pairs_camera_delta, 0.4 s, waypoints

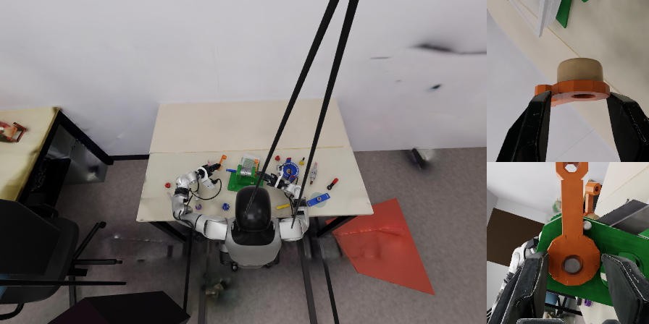R 73 60 1094, -90 -41 14, 7 18 98, 38. L -142 26 1153, 60 -28 75, -65 37 67, 37. Camera 1119, -1 -49 -87

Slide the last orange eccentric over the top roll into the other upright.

R: position x=-3 y=+0 z=+0 rotation rx=-0.3 ry=-0.2 rz=-0.1 grip=-38 | L: position x=+12 y=+3 z=-14 rotation rx=-3.5 ry=+18.0 rz=-8.9 grip=-37
